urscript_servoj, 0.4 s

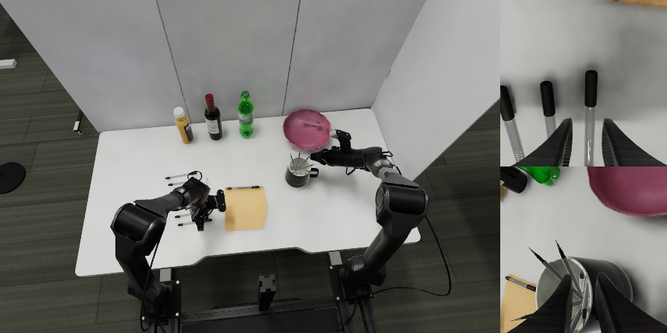R joints -12 106 -59 68 47 -62, 410 -247 130, 48 61 -63, 16 -77 -62, 16. L joints -31 104 -52 9 46 48, 250 182 35, -3 12 -99, -100 -8 2, 21. Camera -133 16 1063, 49 -2 -87, -8 -100 -2
servoj([-0.2035, 1.8505, -1.0241, 1.1826, 0.8253, -1.0811]) # right
rq_move(214) # right
servoj([-0.5397, 1.8082, -0.9026, 0.1512, 0.8008, 0.8439]) # left
rq_move(202) # left

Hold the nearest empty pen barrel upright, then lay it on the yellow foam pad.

servoj([-0.2039, 1.8510, -1.0291, 1.1829, 0.8271, -1.0847]) # right
rq_move(212) # right
servoj([-0.5348, 1.8013, -0.8726, 0.1505, 0.7712, 0.8510]) # left
rq_move(201) # left
